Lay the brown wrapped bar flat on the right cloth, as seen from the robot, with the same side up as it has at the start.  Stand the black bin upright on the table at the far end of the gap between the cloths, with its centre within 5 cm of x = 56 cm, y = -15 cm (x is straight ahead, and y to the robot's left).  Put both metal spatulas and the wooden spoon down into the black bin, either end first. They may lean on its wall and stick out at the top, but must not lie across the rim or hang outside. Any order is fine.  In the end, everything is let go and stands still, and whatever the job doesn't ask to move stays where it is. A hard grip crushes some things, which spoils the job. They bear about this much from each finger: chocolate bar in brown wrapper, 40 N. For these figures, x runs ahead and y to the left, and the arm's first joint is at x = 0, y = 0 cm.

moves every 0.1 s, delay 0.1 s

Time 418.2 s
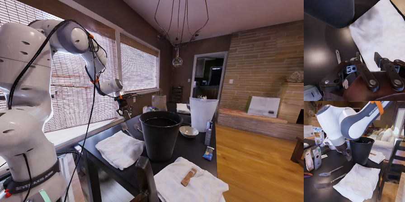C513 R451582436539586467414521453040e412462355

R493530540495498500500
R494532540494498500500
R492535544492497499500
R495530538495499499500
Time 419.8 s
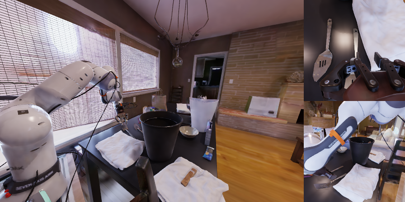C513 R436608461542576451424500435040e420496392

R507517514499499498500
R507517514498499498500
R508515512
R509513510
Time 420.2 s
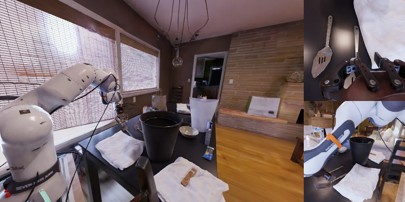C513 R436609463543575450425498434040e420499394

R510511509
R510510508
R510509507
R510509507
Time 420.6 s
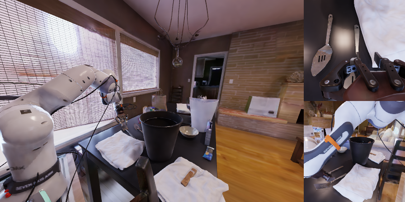C513 R436610464543574449425498433040e419502395

R508509505
R505507504
R502504502
hold
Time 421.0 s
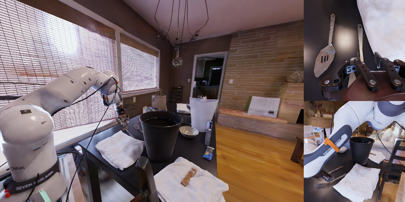C513 R438613465544574449425499434040e420504396

R499498500
R499497500
R499498499
R499499498
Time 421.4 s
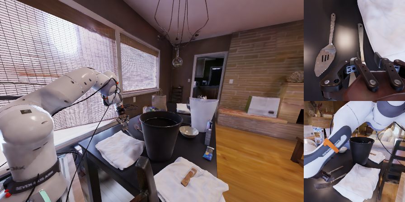C513 R438613465544574449425499434040e420504396

R500499498
R500499498
R500499498
R500499498
R500499498
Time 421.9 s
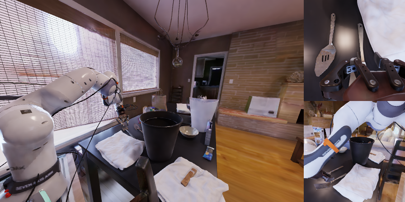C513 R438613465544574449425500434040e420504396

R504506494
R509513491
R511520489
R510524491
R507526495
